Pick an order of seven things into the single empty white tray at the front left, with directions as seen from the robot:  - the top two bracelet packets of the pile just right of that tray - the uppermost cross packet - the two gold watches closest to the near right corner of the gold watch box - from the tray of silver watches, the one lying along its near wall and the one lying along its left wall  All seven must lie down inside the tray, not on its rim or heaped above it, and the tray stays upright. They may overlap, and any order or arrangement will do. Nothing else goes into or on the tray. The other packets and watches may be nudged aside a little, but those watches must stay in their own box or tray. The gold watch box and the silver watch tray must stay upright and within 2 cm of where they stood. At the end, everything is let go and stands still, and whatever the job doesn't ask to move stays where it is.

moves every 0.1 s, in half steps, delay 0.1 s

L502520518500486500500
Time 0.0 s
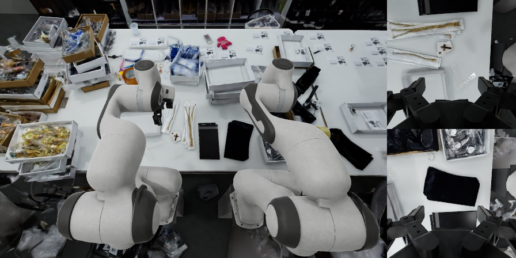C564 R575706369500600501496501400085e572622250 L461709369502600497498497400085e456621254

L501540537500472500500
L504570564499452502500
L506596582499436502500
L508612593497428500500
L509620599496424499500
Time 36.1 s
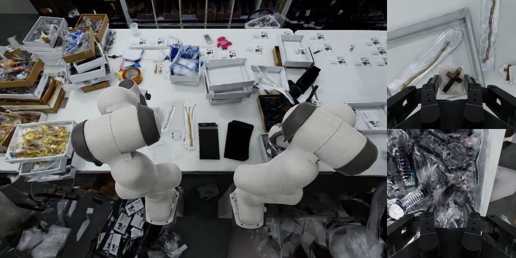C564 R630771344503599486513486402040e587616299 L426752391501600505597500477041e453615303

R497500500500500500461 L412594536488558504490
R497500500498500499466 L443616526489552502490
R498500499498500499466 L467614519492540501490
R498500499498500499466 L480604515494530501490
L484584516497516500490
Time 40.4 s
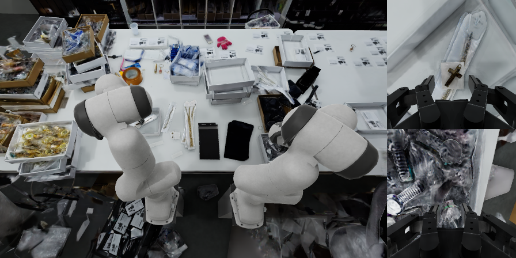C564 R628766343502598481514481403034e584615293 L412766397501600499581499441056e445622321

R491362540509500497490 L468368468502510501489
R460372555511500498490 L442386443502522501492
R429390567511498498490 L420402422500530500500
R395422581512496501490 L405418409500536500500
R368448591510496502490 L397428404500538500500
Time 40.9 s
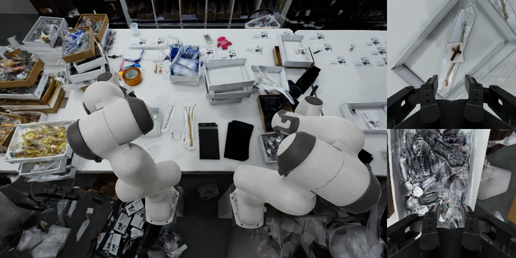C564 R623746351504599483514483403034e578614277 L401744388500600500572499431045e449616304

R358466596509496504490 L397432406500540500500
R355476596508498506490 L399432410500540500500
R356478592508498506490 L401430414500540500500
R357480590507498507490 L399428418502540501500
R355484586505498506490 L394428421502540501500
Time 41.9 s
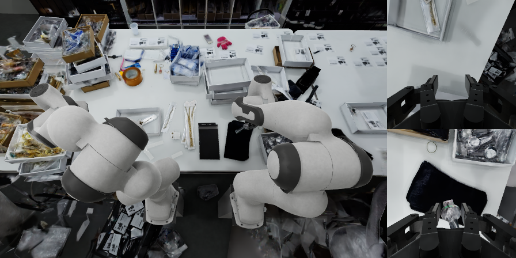C564 R570740375505599489521489403034e574614282 L362721353501600502530502404045e450614285

R334504550506498509490 L380488438496536502500
R333508544507498507490 L376500443494534501500
R331510540507498507490 L385508452494530501500
R327512538507498507490 L393512462496528499500
R324512539506500509490 L423512485497518498500
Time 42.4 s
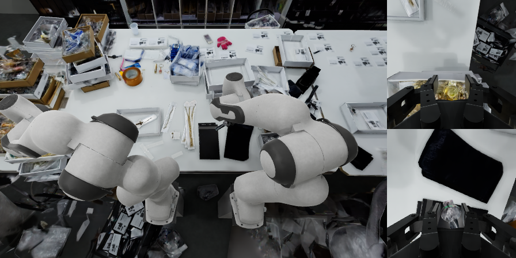C564 R542741379506599491524490403034e569614290 L343719338499600501508501400045e445615288

R324512539508500510490 L449508503498510496500
R322512539506500512490 L470506515
R322512539505498511490 L479502520
R320514538505498511490 L482500519
R320514538505498511490 L484500520
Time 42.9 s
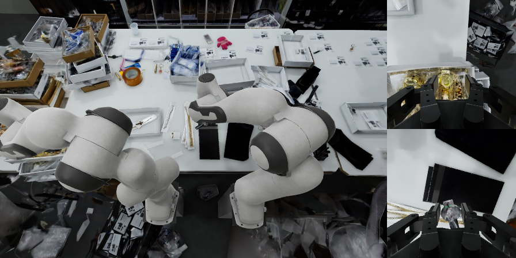C564 R513743382505600494526493404034e563616301 L339720337500600499504499400045e441615292

R320514538506498509490 L486500517
R321516541505498506490 L489502512
R321516541505498506490 L494502508
R321516541504496508490 L499502504
R320516538503496507490
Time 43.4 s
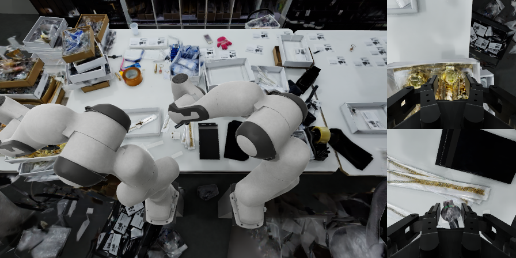C564 R487744384503600496528496404034e554620312 L336720339501600499504499400045e440616295

R321514536504496505490 L504498498
R322514535 L504498498
R319512532502496504490 L504498498
R323520533 L504498498
R328530534502496504490 L504498498
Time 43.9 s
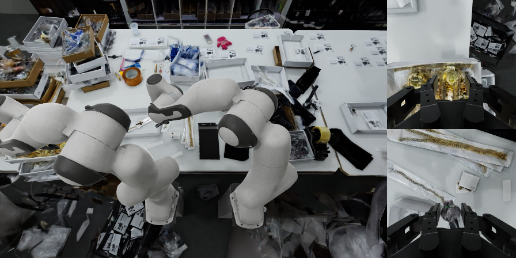C564 R458746387502600499531498405034e542630324 L336720339501600499504499400045e439616295

R362554531 L504498498
R393574528 L504498498
R431590525 L504498498
R457598524 L504498498
R467586523 L504500498
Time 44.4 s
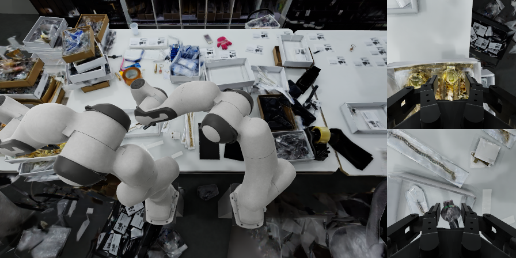C564 R441759388503600498532497405034e530644332 L336720339501600500504500400045e440616295

R468574522505500506490 L504502498
R467556519506500509490 L502502497
R467542516506500509490 L502504497
R468524514507500507490
R470510515507500507490
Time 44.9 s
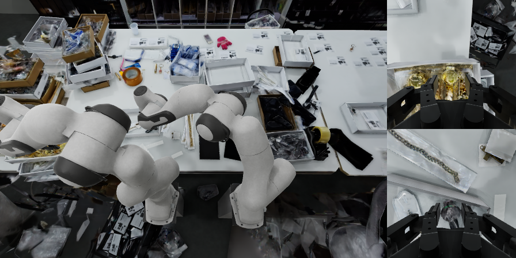C564 R441771389504600497532496405034e527650336 L337720339501600500504500400045e440616295

R468500514507500507490
R468500514507500507490
R470500515505500506490
R471500514505498506490
R475500512504498505516
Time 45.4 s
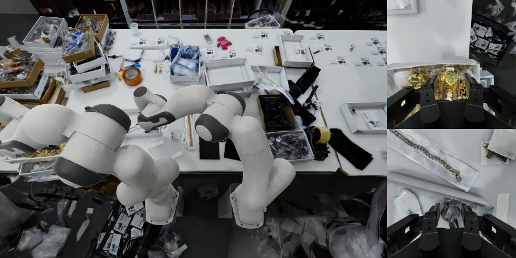C564 R440771390503600499532498405034e526651336 L337720339501600500504500400045e440616295

R483502507502500504516
R492502504500500503516
R498500503499500502509
hold
hold
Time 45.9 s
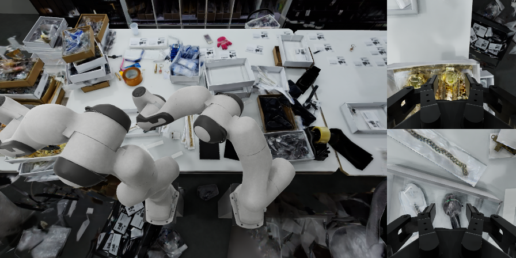C564 R437772391501600500532500405050e525652336 L337720339501600500504500400045e440616295

R502500497
R502500497
R502500497
R502500497
R502500497
R502500497
R502500497
R502500497
R502498497
R502498497
R502498497
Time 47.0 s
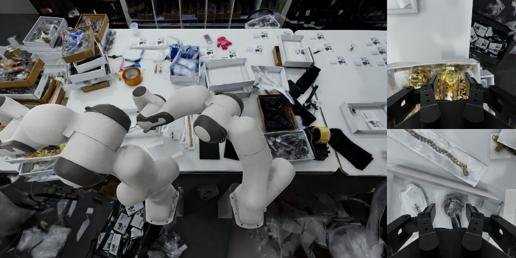C564 R437772392500600500532500405050e525652336 L337720339501600500504500400045e440616295

R502498497
R501498496
R501498496
R502498497
R502500497
R504500498
R504500498
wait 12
R502468501 L503520507
R500440500 L505538511
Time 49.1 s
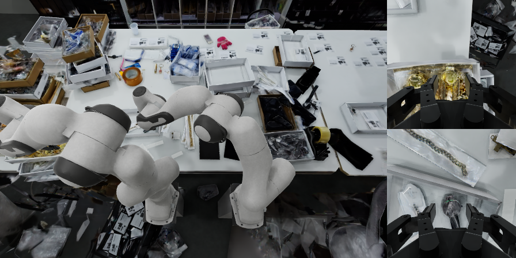C564 R437772391501600499532499405050e525651336 L337720339501600500504500400045e440616295

R504406501 L506554509
R508382499 L504562508
R541384497502510501493 L501556506
R575396494500520500493 L498546506
R618432492500532500495 L497530508
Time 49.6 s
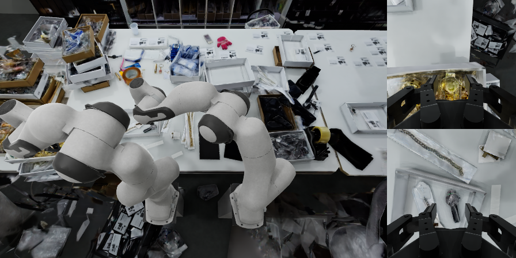C564 R439752392500600500529500404043e531642331 L338729339500600498503498400045e438617297

R647462488500540500500 L499516509
R663482487500546500500 L490508508
R664490488502548501500 L483504507
R663490487504548501500 L483504507
R657486488506548502500 L483504507
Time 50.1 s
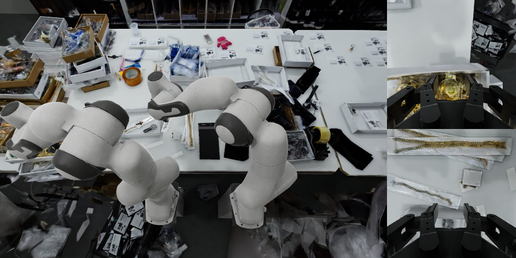C564 R467747391502600497504497400043e544629323 L337731339500600498504498400045e437617299

R653482487508550503500 L484502506
R653480487507550505500 L485502507
R652480489507550505500 L485500507
R652480491507548505500 L485500507
R649480492509548504500 L487500505503500500460
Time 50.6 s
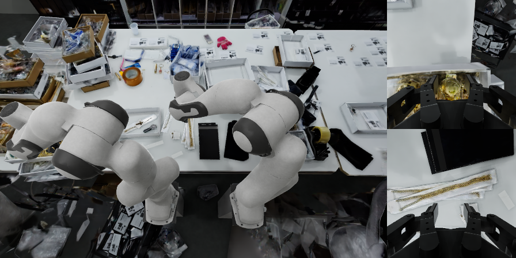C564 R497745389503600496475497403043e556620311 L337731339500600499504499400045e437617300

R648480494509548504500 L492502501501500498460
R645480494509548504500 L496502499500500500460
R645480494507548505500 L500502500500500500467
R644480496507548505500 L503500500500500500467
R643480497508550503500 L503500500500500500467
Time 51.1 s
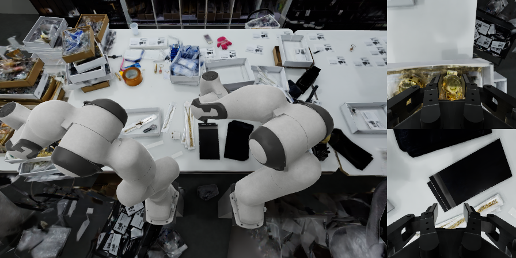C564 R523743387502600496452498413043e565615300 L335731340500600500504500400033e436618301

R643482497508550503500
R643482497508548503500
R643486495508548503500
R643490490509548501500
R643498483507548500500
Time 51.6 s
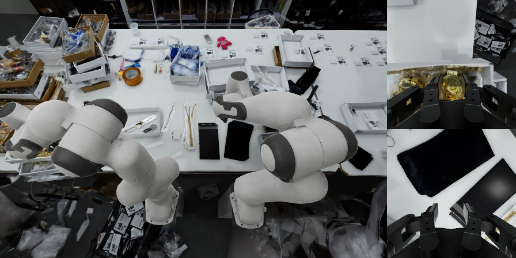C564 R552741385500600496428498431043e572614290 L335731340500600500504500400033e436618301

R644504476508548499500
R643512470508546496500
R643518466508546496500
R641524462508546496500
R639528461508548496500
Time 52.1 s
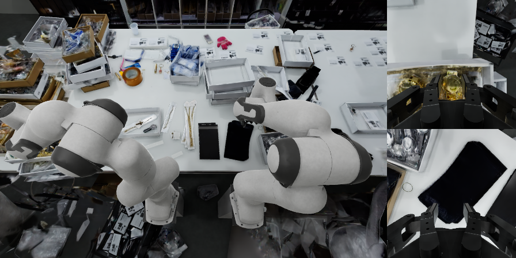C564 R578744377498600496411497455043e575614283 L335731340500600500504500400033e436618301

R617546465508546496500
R597564470506544495500
R561576482506538495500
R537584492505532493500
R521564505502522494500
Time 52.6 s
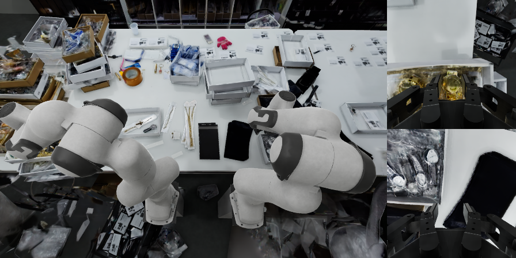C564 R596753368497600499402497481043e576614283 L335731340500600500504500400033e436618301

R514542515502512494500
R512520521503506495500
R513508524503504495500
R512502525503502495500
R512500525503502495500
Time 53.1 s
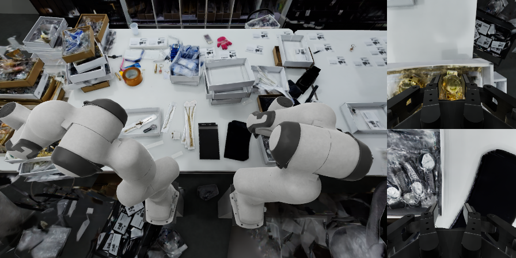C564 R597759367498600498401498488043e577614290 L335731340500600500504500400033e436618301

R511502522
R509502516
R506504509
R502504504
hold
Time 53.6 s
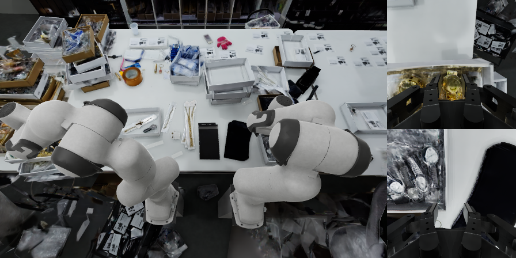C564 R598760369500600499401500488043e578614292 L335731340500600500504500400033e436618301

hold
hold
R498496499
hold
hold
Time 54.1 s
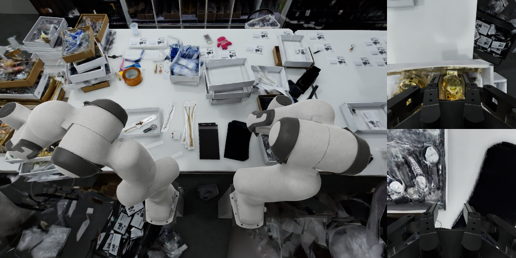C564 R598760369500600499401500488043e578614293 L335731340500600500504500400033e436618300

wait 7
R498500496
R498502496
R499502494
R499502494
R499502494
R498502496
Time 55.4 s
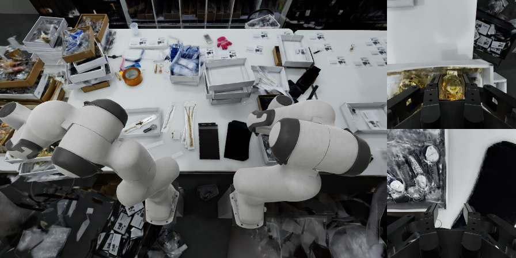C564 R598759370500600500401500488043e578614292 L335731340500600500504500400033e436618300

hold
hold
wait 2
R501514488 L500480500
R504530476 L500460500
R505544479 L500428500
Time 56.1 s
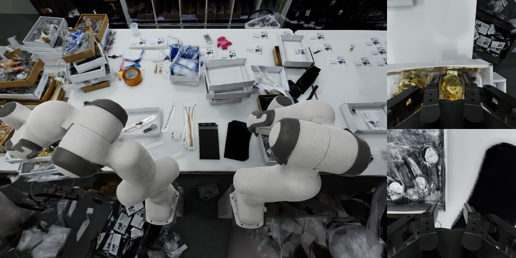C564 R598760368500600499401500488043e578614293 L335731340500600499504499400033e437617300

R506556487 L502400501
R506556499 L523386519502504497490
R505556506 L541380536502506497490
R506550509 L578414564500512497490
R505544511 L605450583500516497490
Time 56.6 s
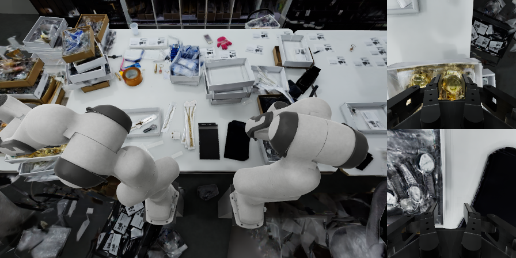C564 R598767365500600499401500489043e578615298 L338717341499600500502500400033e441616293

R506534512 L622486597500520497490
R506524512 L633512600500522497490
R507516515 L627530598500522497490
R507512515 L617538598501522498490
R508512506 L600550601503520500490
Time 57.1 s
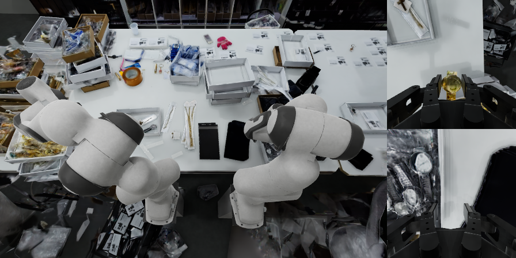C564 R598770365500600498401500489043e579616303 L362718360501600498488499401033e448614289

R508512499 L591558604504520501490
R505512489500500500500 L584566607504520501490
R500512478497500500500 L580572612503520500490
R500512468494500501500 L580578616502518497490
R500512458491500499500 L579580621502518497490
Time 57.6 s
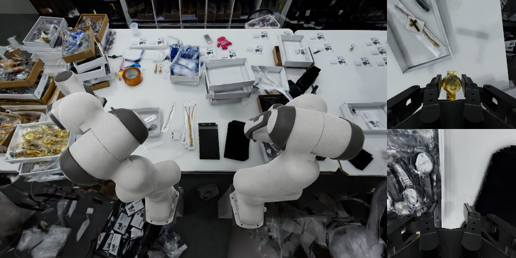C564 R598770365500600499401500488043e579616303 L378729376499600498475498403033e448615294

R502512448488500499500 L577582624502518497490
R503512439486502500500 L577582624502518497490
R505510433486502500500 L565586613502516497490
R507506437486502500500 L552590604502514497490
R508498447488502499500 L529594581502508497490
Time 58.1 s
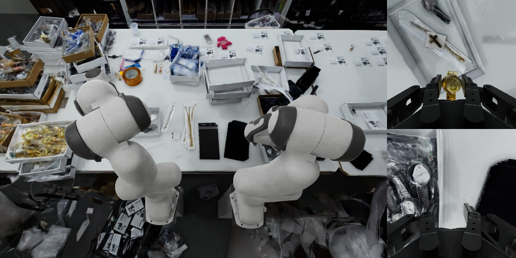C564 R598772359501600494401500487043e579616302 L395744393499600499462498407033e446617309

R507500444488504499500 L511596564
R507498459491504499500 L498598545
R507496473494504498500 L491600538
R504474488 L490590532
R503454495 L490580532
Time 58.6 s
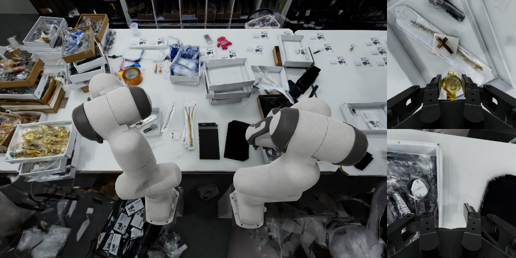C564 R598772353501599489401499487043e579615299 L399762399499600498461498408033e444623323

R509428494 L490564532
R516408494 L487554532
R539420479497502498500 L487534532
R561442462495502497500 L488520531
R577466446492500497500 L489510529
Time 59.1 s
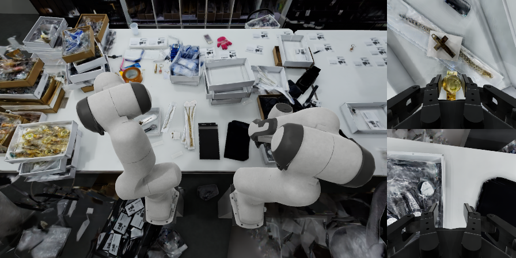C564 R600762352501599487401499488043e578614287 L399772399499600498461497408033e442627331

R582484438491500499500 L489504529
R579492438491498499500 L491504528
R572496443490498498500 L491504528
R550494459492498497500 L491506523502500497517
R532494476494498498500 L494506515501500498517
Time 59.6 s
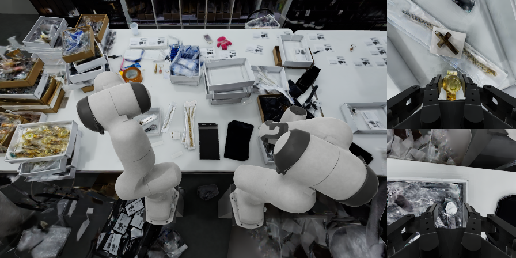C564 R613760342501598482401499490043e577614280 L398772402500600500460500408033e441628332

R518494488 L498506506500500500517
R513492492 L502502501498500499510
R512492494
R512492494 L502498497
R512494496 L503496495
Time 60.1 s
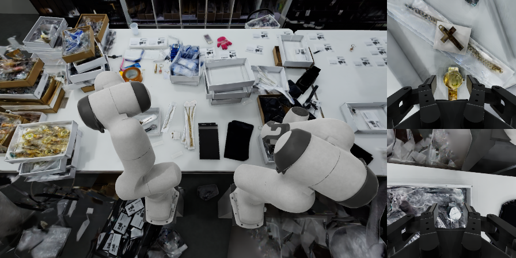C564 R614760341501598481401499489043e577614280 L397773403500600500460500408050e441629334

R509494497 L503498495
R504496498 L503498495
L503498495
L502496497
L502496497
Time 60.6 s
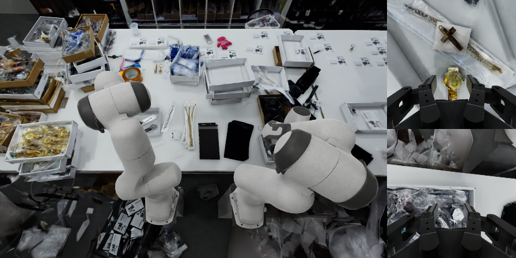C564 R616759341502598480401500489043e577614279 L397773403500600500460500408050e441629334

L501496498
L501496498
L501496498
L500496500
L500496500
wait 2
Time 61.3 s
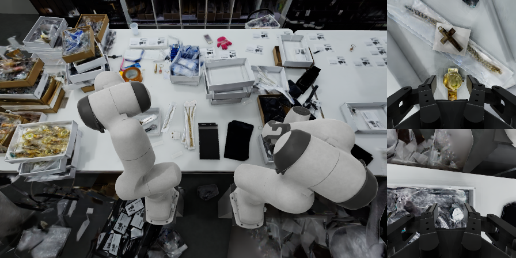C564 R616759341502598480401500488043e577614279 L397773403500600499460499408050e441629333

hold
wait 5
R485502526507500500500 L500472497
R469502549512500501500 L500444497
R448502578520502502500 L498410496
R430504600524502504500 L495384494
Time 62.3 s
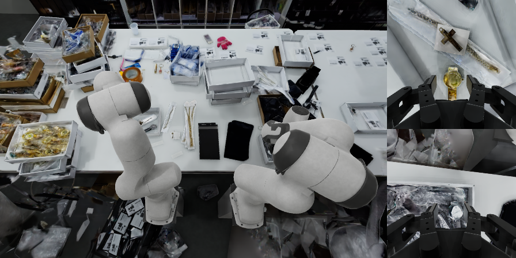C564 R614759343503598482401500488043e577614280 L397770403501600499461500408050e441628331

R423508610527502504500 L483374476500498503490
R422510612525502506500 L471374458500494503490
R439530591519502504500 L453390428499490504493
R458546571512502504500 L439406406499486504500
R480560547506502502500 L430420388499484504500
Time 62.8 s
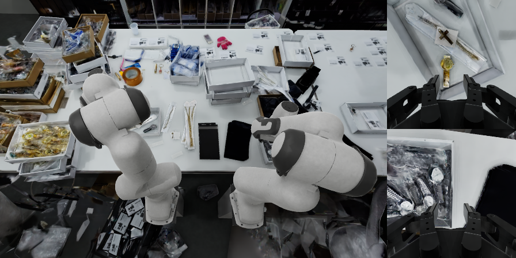C564 R602759360501600498401500488043e577614284 L392748399502600500463501407040e444620316

R494568533 L426426383498482503500
R500564524 L426428383498484503500
R504556522 L428428386499484504500
R505546521 L428428389499486504500
R505538521 L427430391500486503500
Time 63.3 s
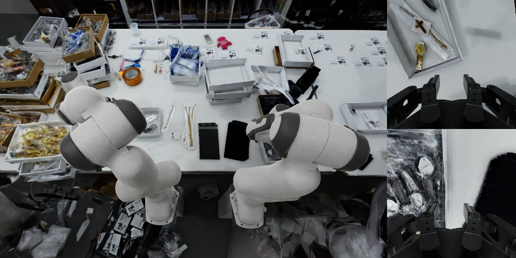C564 R599768362500600499401500489043e579615297 L377734379502600500474500403040e445616300

R506528519 L422434392500488503500
R506520519 L416438393499488504500
R506514519 L407446399498488503500
R505514518 L400454406497488505500
R506514509 L392466417497488505500
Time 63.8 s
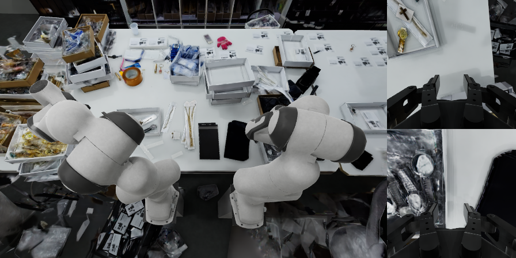C564 R599770363500600499401500490043e579615301 L362722359502600502485502401040e447614289

R506514499498498499500 L389476425495488504500
R505514489 L385488434495488504500
R507514480494498498500 L379498440493488503500
R503512471491498499500 L376508448493488503500
R500512461491498499500 L373514451494488501500
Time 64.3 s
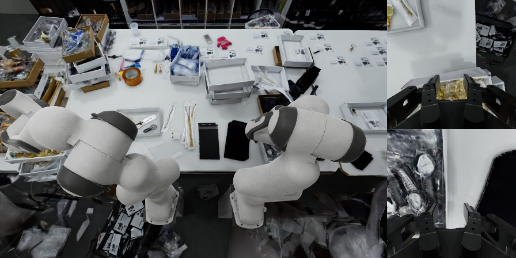C564 R599770363500600499401500489043e579616302 L344717344500600503494503400040e444615290

R499512453488502499500 L369518453494488501500
R496512443486502500500 L368518452493488500500
R494510435486504500500 L376516458493490500500
R495508431483504500500 L387516463493492500500
R497506444487504501500 L417514479494496501500
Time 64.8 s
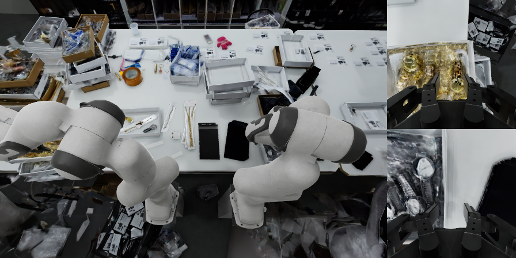C564 R599772358501600494401500488043e579615301 L323719333500600502503502400040e434618300

R501498467493502500500 L445512491
R501480474496502499500 L467508502
R501462481 L478506504
R505436482496502499500 L483504503
R512412486 L483504503
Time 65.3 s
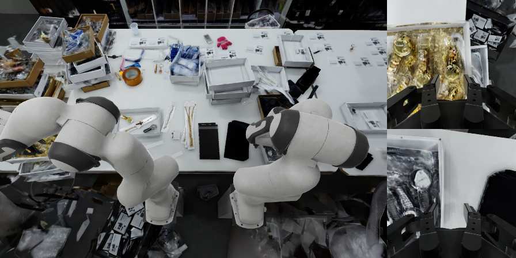C564 R598770355500600491401499488043e579615297 L318719332500600501504501400040e430620305

R535422474495502497500 L484504501
R555440463493502495500 L488506499
R571464450491502496500 L494504498
R579482443488500496500
R579490443487498498500
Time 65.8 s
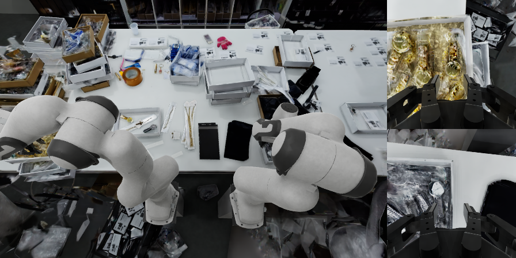C564 R605760350501599487401500489043e577614282 L316720332500600500504500400040e428621307

R575492448487498498500
R554492464491498499500
R535492481494498498500
R520494489496496499500
R513494495496496499500
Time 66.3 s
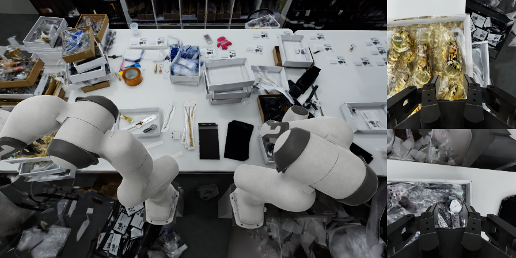C564 R614760344501598482400500490043e577614281 L316720332500600500504500400040e428622307

R512494494
R513494495
R511496495
R507498497
hold
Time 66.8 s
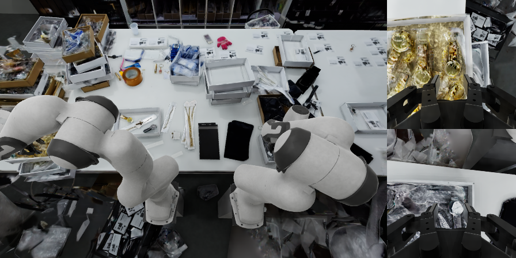C564 R615759343502598481401500489043e578614281 L316720332500600500504500400040e428622307

hold
hold
hold
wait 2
R475500504503500500500 L514508483500498500500
R452502510 L527512465500494500500
